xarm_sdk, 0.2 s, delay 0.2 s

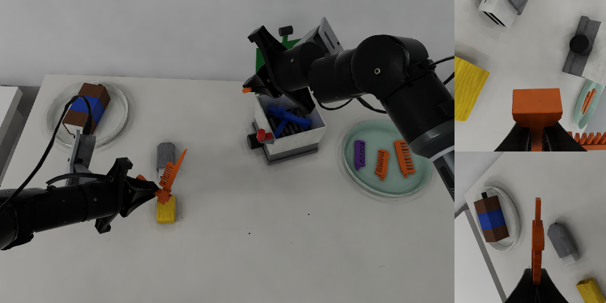R 476 20 245, 30 62 -73, -38 -62 -69, 4. L 339 190 107, 49 -63 -60, 50 -36 79, 11. Camera 89 31 688, 50 4 -86, 7 -100 0
right.set_servo_cartesian([475.8, 19.6, 245.1, -136.7, 2.9, -29.1])
right.set_gripper_position(36)
left.set_servo_cartesian([338.6, 189.6, 106.7, 127.3, 8.3, 44.1])
left.set_gripper_position(104)

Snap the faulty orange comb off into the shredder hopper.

right.set_servo_cartesian([539.1, -50.1, 175.3, -144.2, 5.1, -49.6])
right.set_gripper_position(0)
left.set_servo_cartesian([338.3, 190.6, 102.3, 128.0, 8.1, 44.2])
left.set_gripper_position(0)
